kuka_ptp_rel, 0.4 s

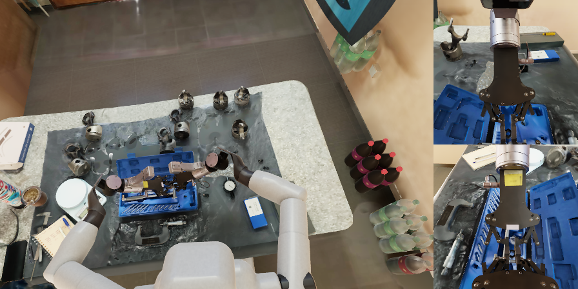R joints 70 17 -94 -64 52 8 44, 442 135 114, -9 81 -58, 99 11 0, 10. L joints -41 54 57 -79 -35 5 -60, 440 150 99, 10 -81 -57, -99 -12 0, 9. Camera 43 -41 1264, 45 -3 -89, -10 -99 -2

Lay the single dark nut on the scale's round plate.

R: PTP_REL {A1 0.11, A2 -0.20, A3 -0.04, A4 0.42, A5 -0.16, A6 -0.42, A7 0.62}
R: GRIP(22.1)
L: PTP_REL {A1 -0.03, A2 -0.10, A3 -0.08, A4 0.11, A5 0.14, A6 0.04, A7 -0.08}
L: GRIP(4.6)
